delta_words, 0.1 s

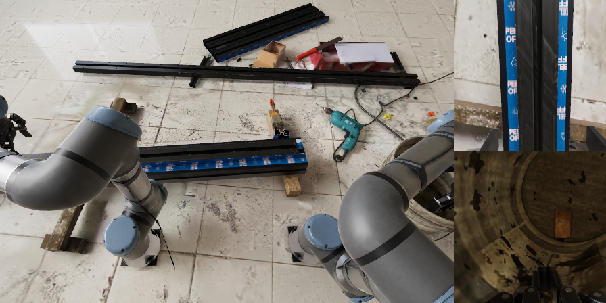R 635 776 236, -26 95 -19, 94 29 16, 15. L -736 722 467, 0 100 0, -8 0 100, 88. Camera 1021, -1 85 52, 100 2 0

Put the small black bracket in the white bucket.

R left 2 down 100 near 15 tipnear 2 tipleft 2 close 15 L right 0 tipaway 0
